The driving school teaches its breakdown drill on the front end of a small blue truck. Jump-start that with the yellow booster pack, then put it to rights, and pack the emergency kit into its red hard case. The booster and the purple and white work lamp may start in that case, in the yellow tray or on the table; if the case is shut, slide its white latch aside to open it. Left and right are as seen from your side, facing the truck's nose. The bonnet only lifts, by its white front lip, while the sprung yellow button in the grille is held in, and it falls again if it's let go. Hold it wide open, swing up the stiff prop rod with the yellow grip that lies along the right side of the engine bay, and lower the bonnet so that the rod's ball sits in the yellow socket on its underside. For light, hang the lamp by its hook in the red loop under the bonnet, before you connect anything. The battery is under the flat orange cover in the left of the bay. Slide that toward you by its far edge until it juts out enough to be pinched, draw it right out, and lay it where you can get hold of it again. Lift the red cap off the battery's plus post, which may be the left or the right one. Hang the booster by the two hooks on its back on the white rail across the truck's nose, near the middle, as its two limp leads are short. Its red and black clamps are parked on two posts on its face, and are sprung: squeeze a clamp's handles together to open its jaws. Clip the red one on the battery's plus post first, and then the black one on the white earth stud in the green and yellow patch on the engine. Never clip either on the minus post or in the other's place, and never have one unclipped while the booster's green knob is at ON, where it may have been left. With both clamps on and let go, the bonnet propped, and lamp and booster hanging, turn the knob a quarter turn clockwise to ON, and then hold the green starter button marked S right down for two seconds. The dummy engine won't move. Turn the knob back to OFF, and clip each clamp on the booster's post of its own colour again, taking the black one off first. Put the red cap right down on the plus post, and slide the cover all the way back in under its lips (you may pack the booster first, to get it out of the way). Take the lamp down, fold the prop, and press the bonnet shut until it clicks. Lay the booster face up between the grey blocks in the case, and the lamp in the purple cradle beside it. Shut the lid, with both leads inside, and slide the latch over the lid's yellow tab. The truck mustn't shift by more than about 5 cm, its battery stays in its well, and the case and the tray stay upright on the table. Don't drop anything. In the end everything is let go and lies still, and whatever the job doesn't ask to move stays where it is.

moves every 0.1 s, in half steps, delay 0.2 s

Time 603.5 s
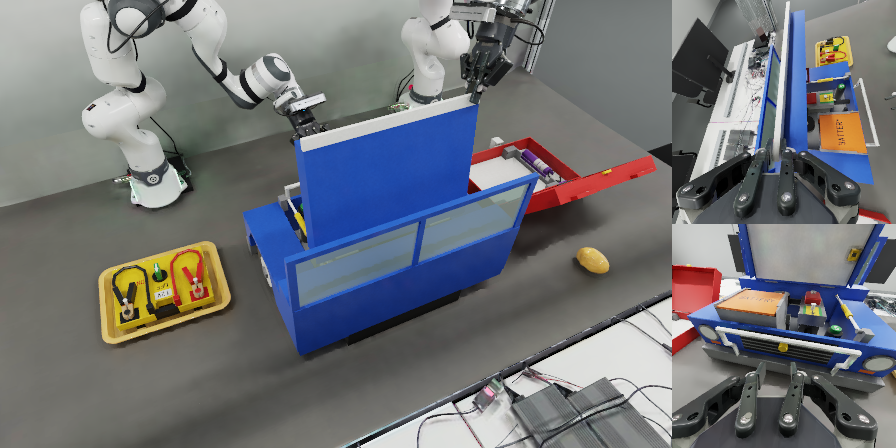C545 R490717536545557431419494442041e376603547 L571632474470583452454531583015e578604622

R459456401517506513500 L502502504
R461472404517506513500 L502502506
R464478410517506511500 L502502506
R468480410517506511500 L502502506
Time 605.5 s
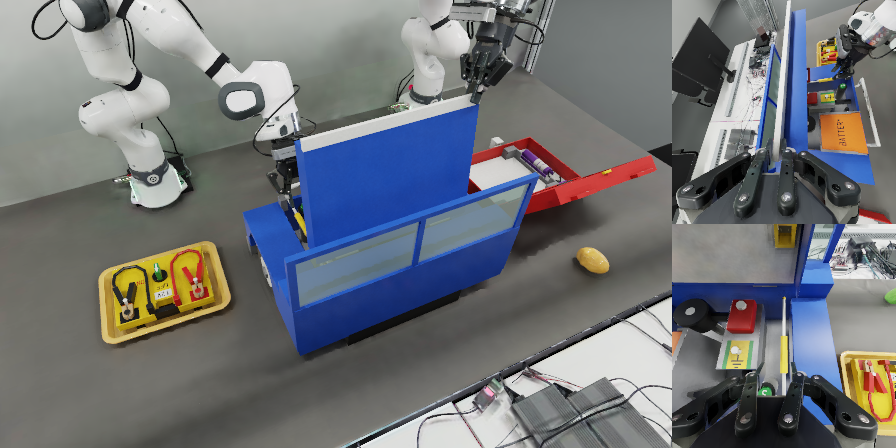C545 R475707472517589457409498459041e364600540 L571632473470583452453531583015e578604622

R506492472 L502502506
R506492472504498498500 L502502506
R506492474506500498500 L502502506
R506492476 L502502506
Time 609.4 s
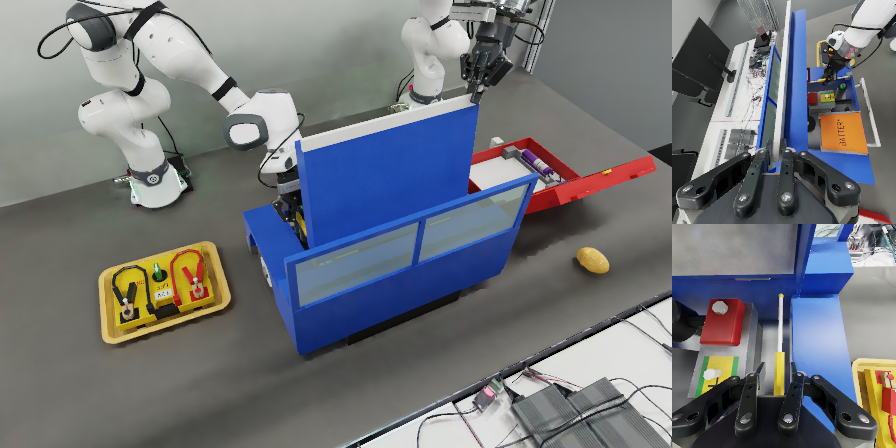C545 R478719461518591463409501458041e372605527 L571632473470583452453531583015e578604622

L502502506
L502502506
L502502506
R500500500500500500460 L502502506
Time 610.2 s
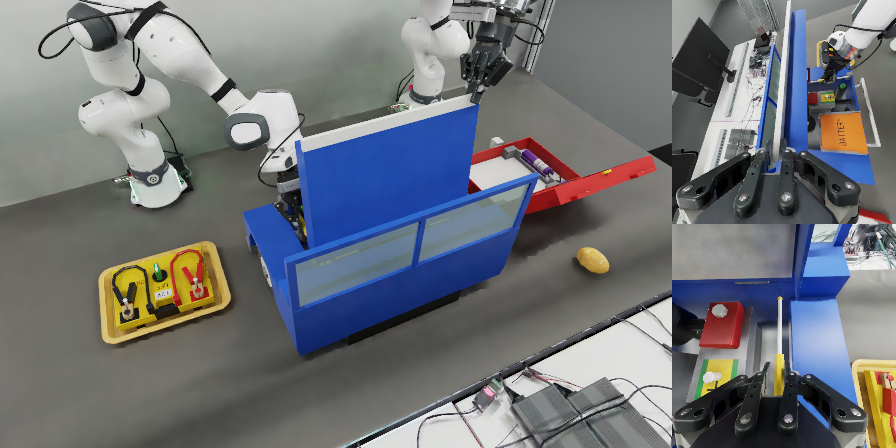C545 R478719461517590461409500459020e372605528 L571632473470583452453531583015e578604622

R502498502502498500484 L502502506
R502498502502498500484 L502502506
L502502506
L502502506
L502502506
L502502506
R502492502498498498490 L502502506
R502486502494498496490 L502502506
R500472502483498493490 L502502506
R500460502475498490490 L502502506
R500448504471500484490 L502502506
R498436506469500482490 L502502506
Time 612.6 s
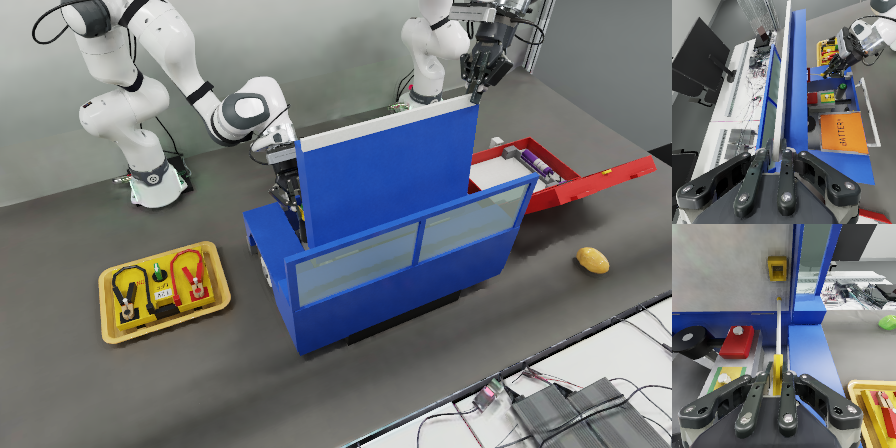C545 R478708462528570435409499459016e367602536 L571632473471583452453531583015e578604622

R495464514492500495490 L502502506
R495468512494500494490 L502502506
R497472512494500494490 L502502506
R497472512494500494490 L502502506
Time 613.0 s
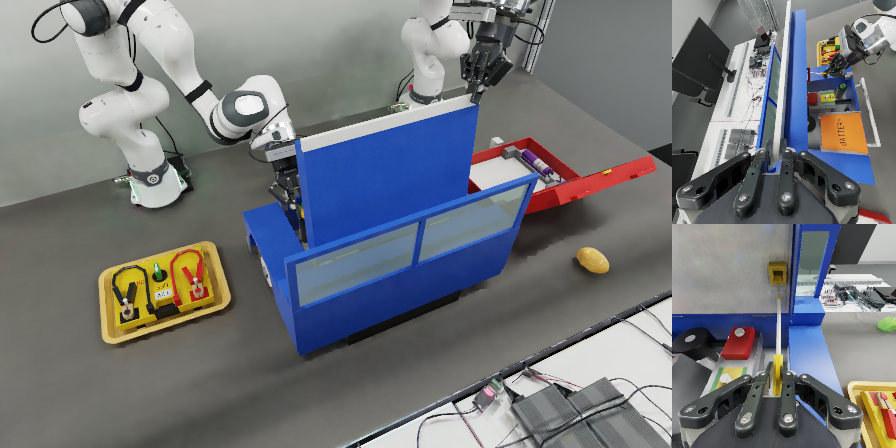C545 R478706462529569434409499459016e366601537 L571632473471583452453531583015e578604622

R497476510496500496490 L502502506
R497478510 L502502506
R499482508 L502502506
R499484508 L502502506
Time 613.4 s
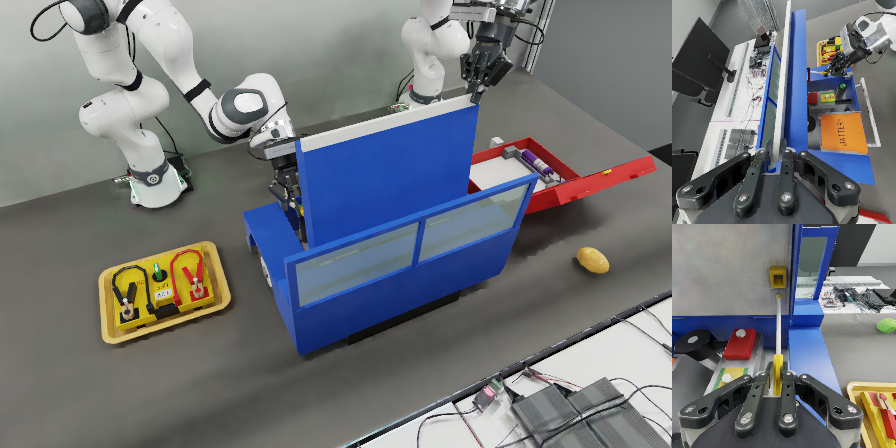C545 R477705462529568433409499459016e365601538 L571632473471583452453531583015e578604622

R497476510 L502502506
R495468514 L502502506
R495468514 L502502506
R495470514 L502502506
R497474512 L502502506
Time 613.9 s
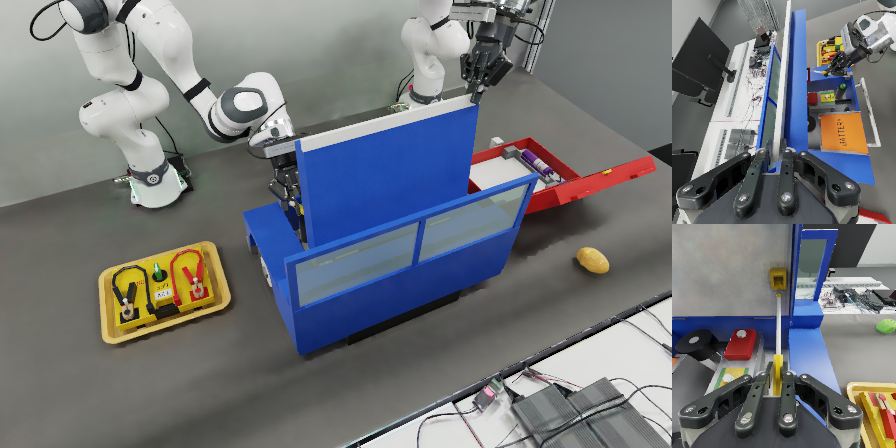C545 R477704463530568433409499459016e365601539 L571632473471583452453531583015e578604622

R497478510 L502502506
R497480508 L502502506
R497482508 L502502506
R497482508 L502502506
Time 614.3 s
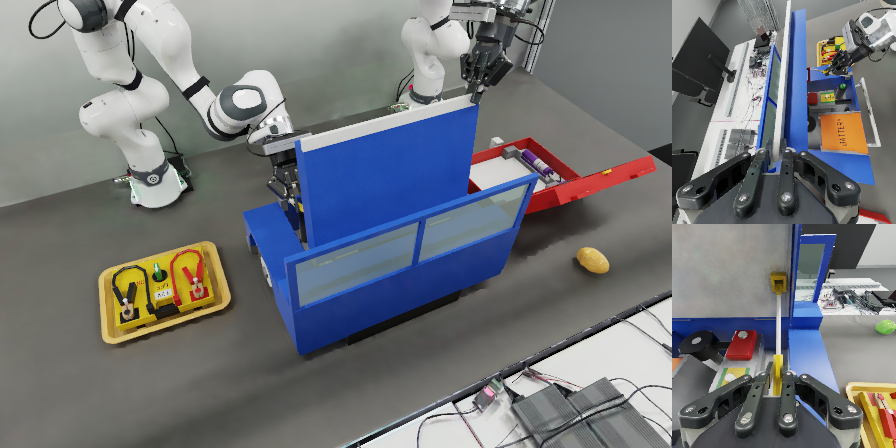C545 R477703463530567432409499459015e364600540 L571632473471583452453531583015e578604622

R499484508 L502502506
R498488506 L502502506
R500492504 L502502506
R500494502 L502502506
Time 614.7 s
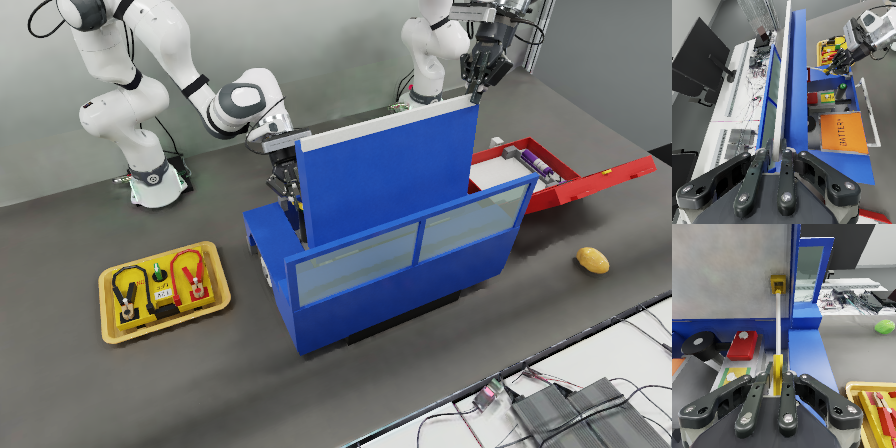C545 R477702464530567432409500459016e363600541 L571632473471583452453531583015e578604622

R500496502 L502502506
R500496502 L502502506
R502500498 L502502506
R504506496 L502502506
R504506496 L502502506
R504506496 L502502506
R504506496 L502502506
R504506496 L502502506
R504506496 L502502506
R504506496 L502502506
R504506496 L502502506
R504506496 L502502506
R504506496 L502502506
R505512492 L502502506
R505518490 L502502506
R507518489 L502502506
R507518489 L502502506
R507518489 L502502506
R507518489 L502502506
R507518489 L502502506
R507518489 L502502506
R507518489 L502502506
R507518489 L502502506
R507518489 L502502506
R507520487 L502502506
R507524485 L502502506
R507526483 L502502506
R507528482 L502502506
R507530482 L502502506
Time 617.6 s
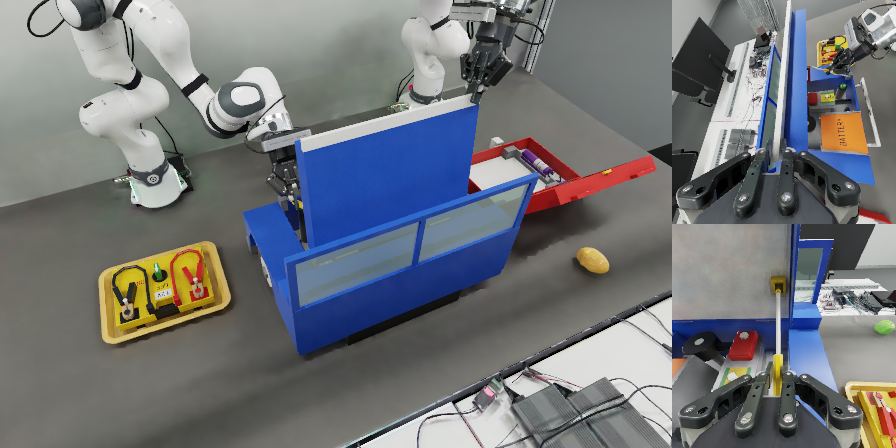C545 R477701464530567432409500459015e363600541 L571632473471583452453531583015e578604622

R507534480 L502502506
R507534480 L502502506
R507532480 L502502506
R507532480 L502502506
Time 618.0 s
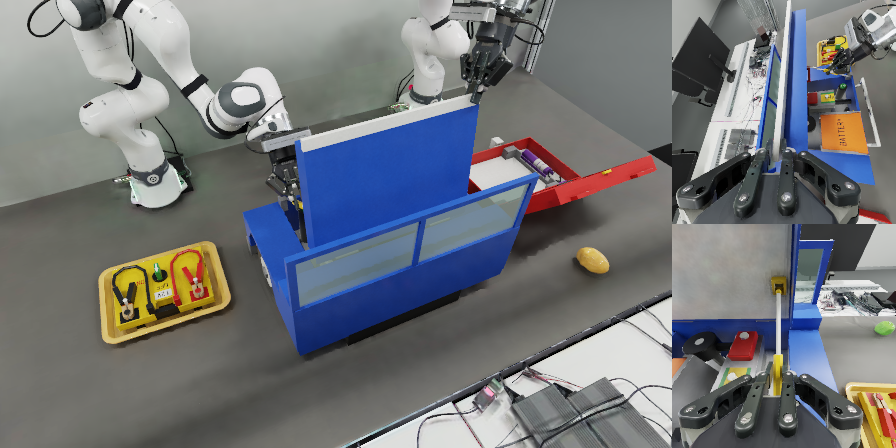C545 R477701464531566432409500459015e363600541 L571632473471583452453531583015e578604622

R507532480 L502502506
R507532480 L502502506
R507532480 L502502506
R507530482 L502502506
R507528483 L502502506
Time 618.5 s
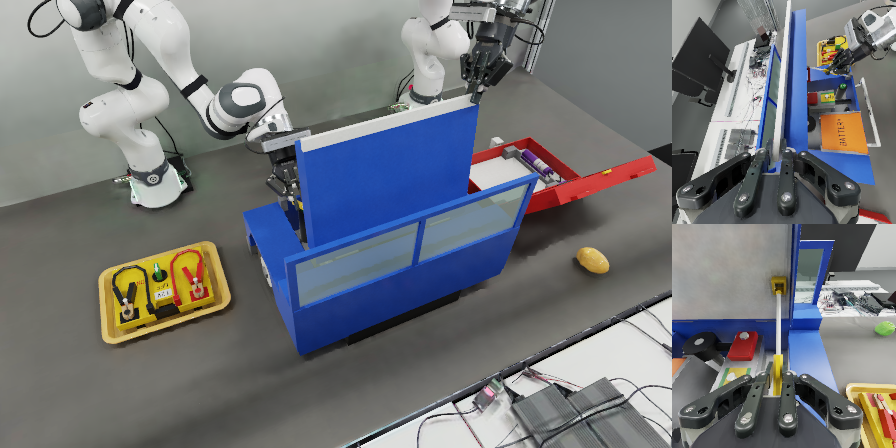C545 R477702464531566431409500459015e363600541 L571632473471583452453531583015e578604622

R505526484 L502502506
R505524486 L502502506
R505522486 L502502506
R503518488 L502502506
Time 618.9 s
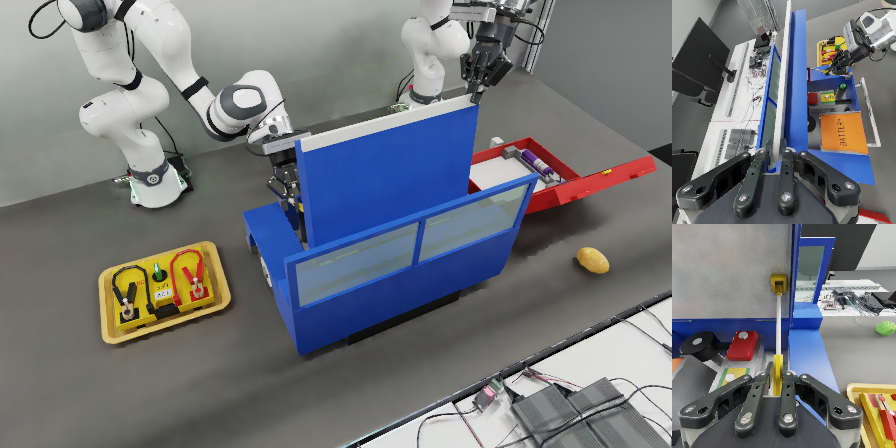C545 R477703463531566432409500459015e364600540 L571632473471583452453531583016e578604622

R503516490 L502502506
R503514490 L502502506
R503514490 L502502506
R501512492 L502502506
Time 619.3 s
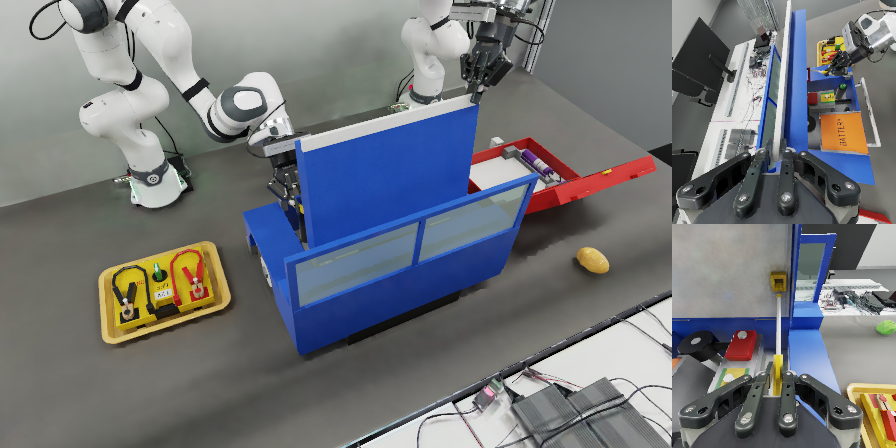C545 R477704463531566432409500459015e365601539 L571632473471583452453531583016e578604622

R501510492 L502502506
R501510492 L502502506
R501510492 L502502506
R500504496500500498490 L502502506
R500498498 L502502506
R498494502498500498490 L502502506
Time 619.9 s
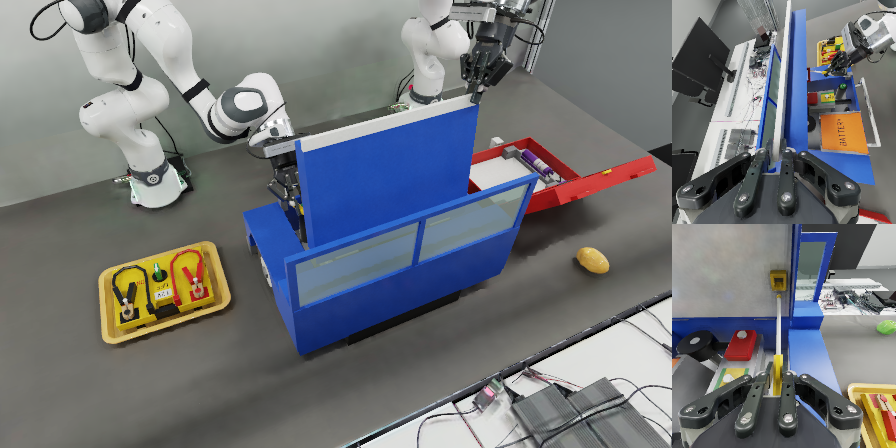C545 R477704463530566432409500459015e365601539 L571632473471583452453531583016e578604622

R496488504 L502502506
R494482506496500496490 L502502506
R493478511494500496490 L503502508
R493478511494500496490 L503502508
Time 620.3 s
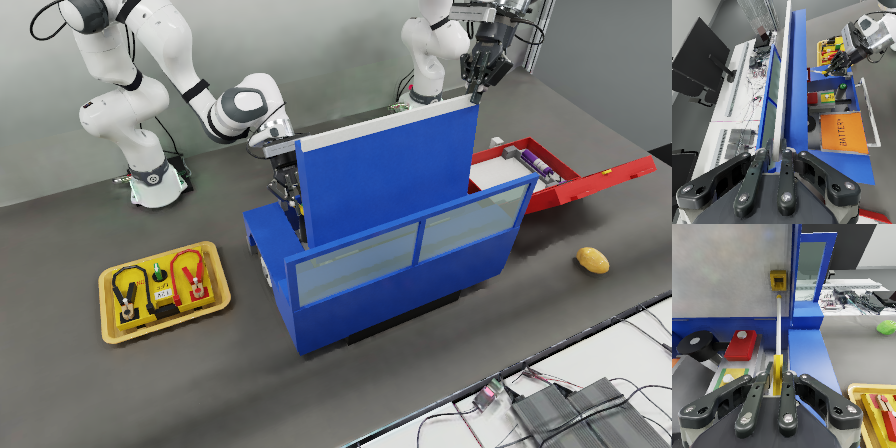C545 R477704463531566432409500459015e365601539 L571632473471583452453531583016e578604622

R493478511 L503502508
R493478511 L503502508
R493478511 L503502508
R493478511 L503502508
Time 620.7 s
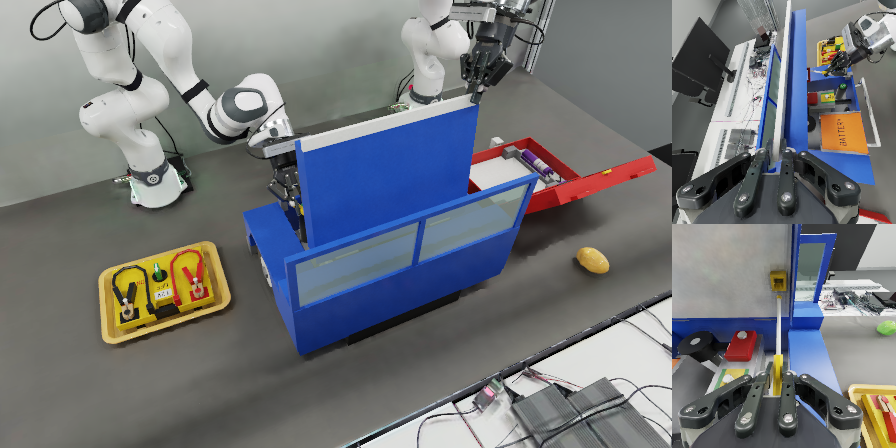C545 R477704463531566431409500459015e365601539 L571632473471583452453531583016e578604622

R493478511 L503502508
R493478511 L503502508
R493478511 L503502508
R491472515 L503502508
R491466517494500498490 L503502508
R491468515494500498490 L503502508
R493472513494500498490 L503502508
R493476511496500498490 L503502508
R495480508498500498490 L503502508
R495482508 L503502508
R495482508500500500490 L503502508
R495482508 L503502508
R495482508 L503502508
R495482508 L503502508
R495482508 L503502508
R495482508 L503502508
R495482508 L503502508
R494484506 L503502508
R494486506 L503502508
R496488504 L503502508
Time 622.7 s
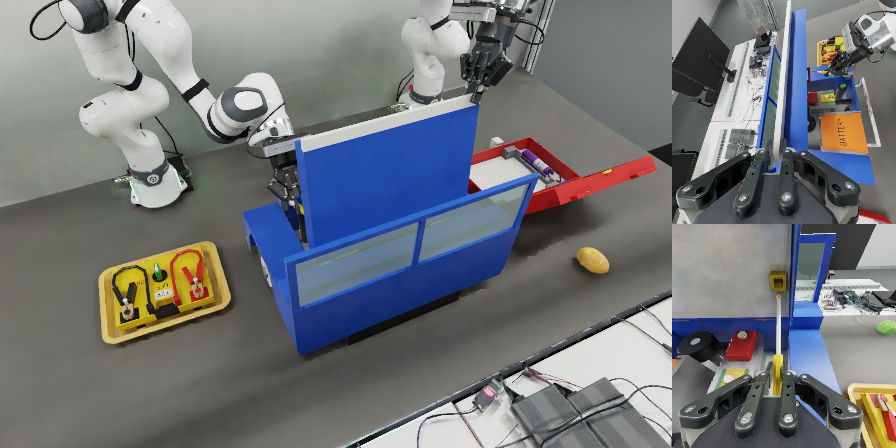C545 R477704463531566432409500459016e365601539 L571632473471583452453531583016e578604622

R496492502 L503502508
L503502508
L503502508
R500504498 L503502508
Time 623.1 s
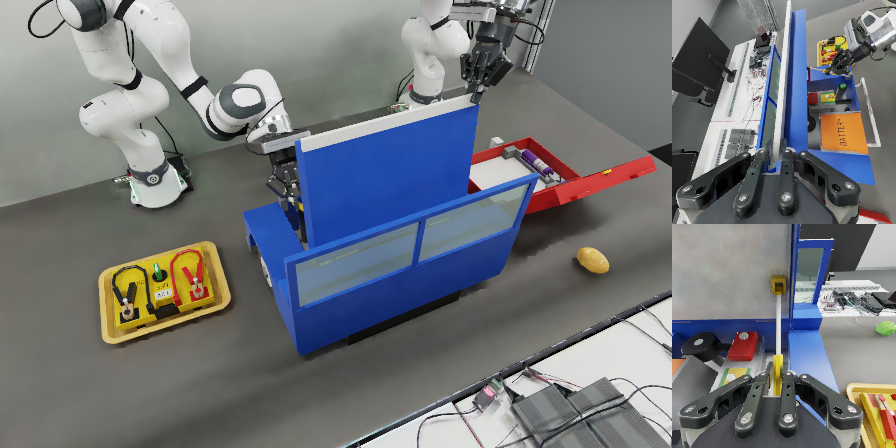C545 R477702464531566431409500459015e363600540 L571632473471583452453531583016e578604622

R500504496 L503502508
R500504496 L503502508
R500504496 L497506518498502498490
R500504496 L492508531496502494490
R500504496 L485512545493502492490
R500504496 L478516560493506492490
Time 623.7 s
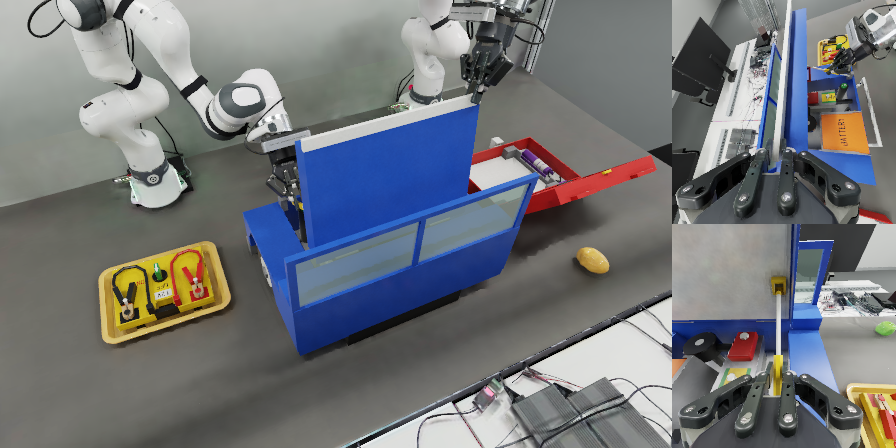C545 R477702464531565431409500459015e363600541 L571632473472582451453533582016e579604623

R500504496 L475520570494508494490
R500504496 L473522574496510494490
R500504496 L471524576496510494490
R500504496 L471526576496510494490
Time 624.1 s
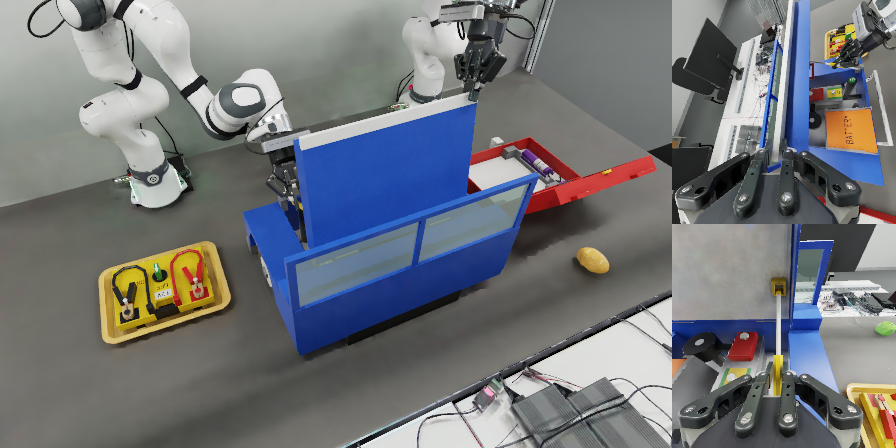C545 R477702464531565431409500459015e363600541 L570633476479581445453541578017e582601630

R500504496 L476524564500510498490
R500504496 L478524562502510498490
R500504496 L480524559502510498490
R500504496 L480526557502508498490
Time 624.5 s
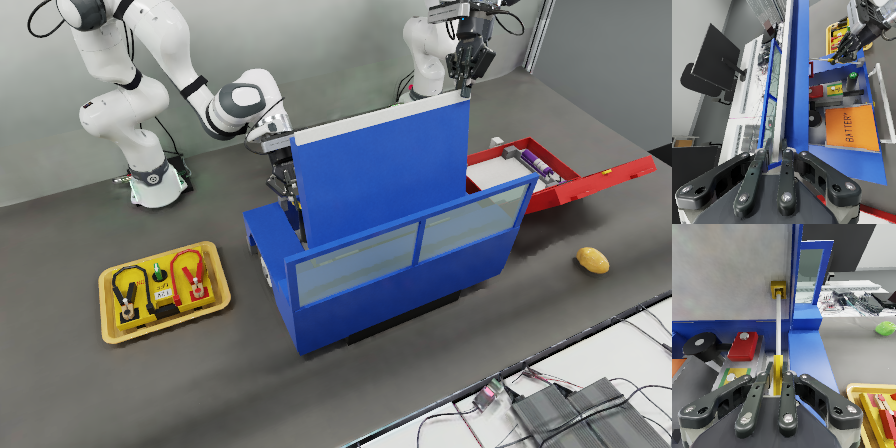C545 R477702464531565431409500459015e363600541 L567634481483579441456547576017e588598639

R500504496 L483524551504508500490
R500504496 L483524549506508500490
R500504496 L485524547506506500490
R500504496 L485524549506506498490
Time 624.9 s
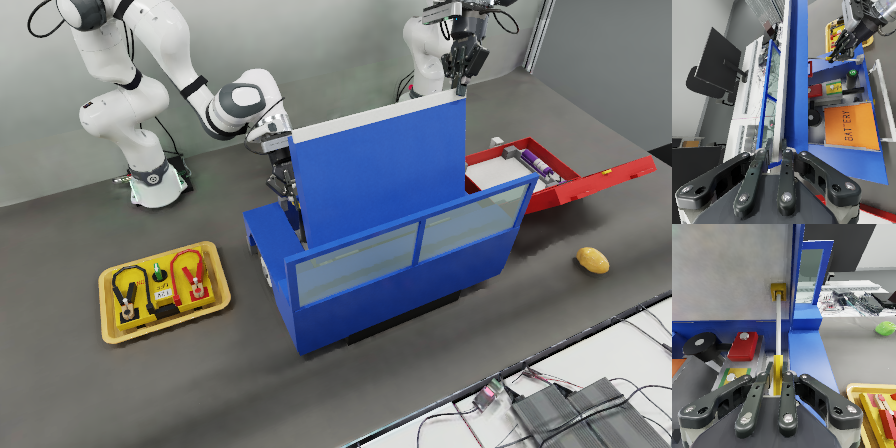C545 R477702464531565431409500459015e363600541 L566635484484577439457551575016e592597643

R500504498 L483526551506506498490
L483526551506506498490
L485524547508508499490
L487522543508508501490
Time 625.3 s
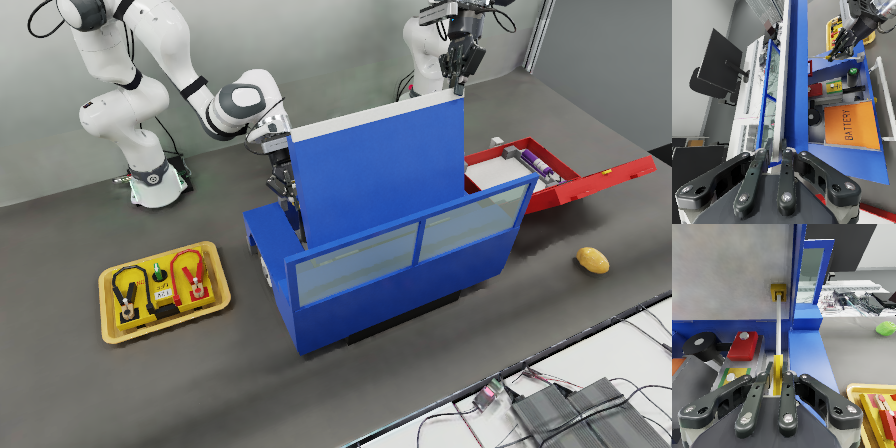C545 R477702464531566431409500459015e363600541 L565636486486576437458553574016e594597645

L489522541510506501490
L489522539510506501490
L491520539510506501490
L490520537510506501490
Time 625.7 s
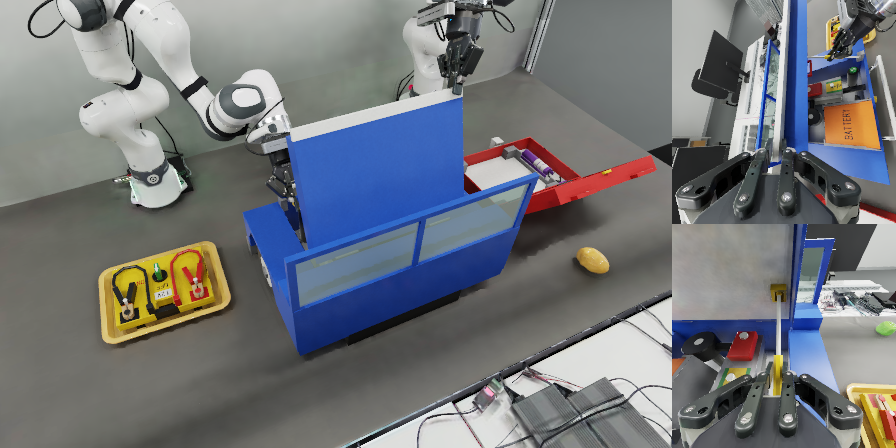C545 R477702464531566431409500459015e363600540 L565636487486576436459554573016e595597646

L490520535510506501490
L492518531510504501490
L496516524508504501490
L501512514506502502490
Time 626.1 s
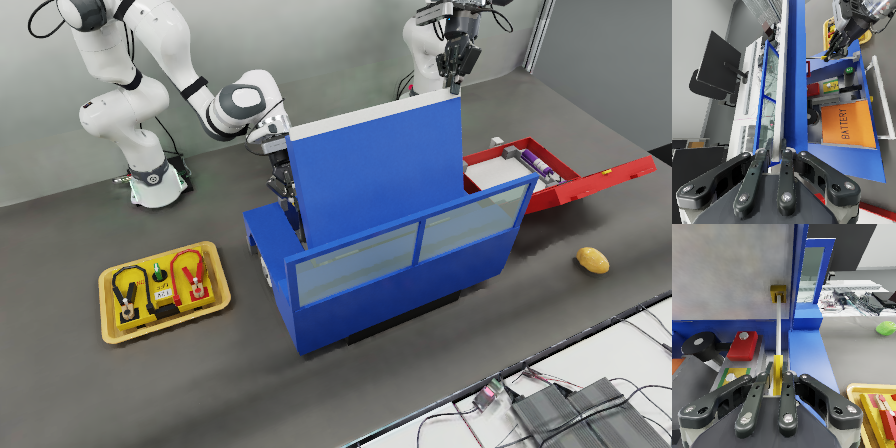C545 R477702464531566431409500459015e363600540 L564637489485577437460553575015e596597647

L501510512
L501510512
R498498500498502500526 L501510512506502502528
R498498500498502500526 L501510512506502502528
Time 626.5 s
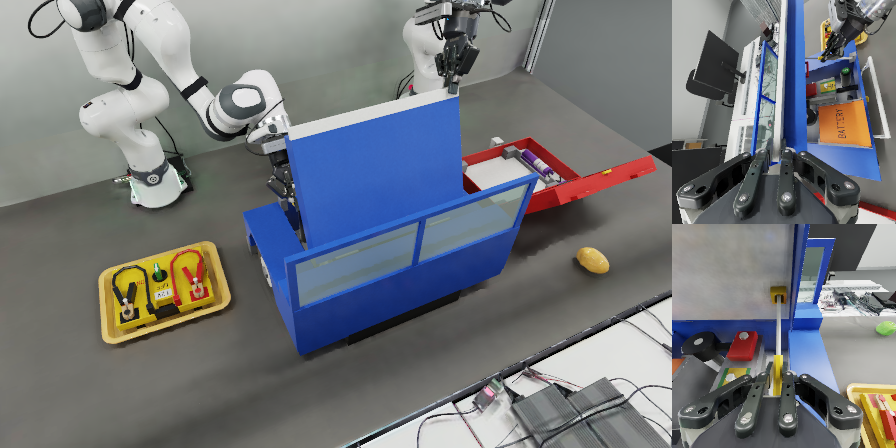C545 R477702464531566431409500459015e363600540 L563637490485577438460552575014e596597648

R498498500498502500526 L501510512506502502528
R500500504500500498517 L501512512506502502519
R503504508502498498506 L498516506504502500506
R503504508 L496516502
